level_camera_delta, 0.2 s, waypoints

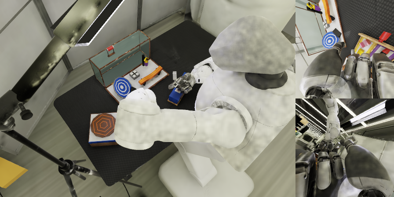R 139 836 587, -42 -66 -62, 61 -71 35, 20, tips -38 -83 197, -37 -111 197, -18 -77 99, 1 -78 93, 19 -85 82. L -68 931 494, 21 77 60, -42 62 -66, 34, tips -48 77 197, -47 119 198, -21 74 101, -1 77 95, 18 83 84. Camera 1043, 0 86 52, 100 0 0

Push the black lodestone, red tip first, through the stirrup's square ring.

R500500500500500500480t500500500 L509501493497494494502i500500500
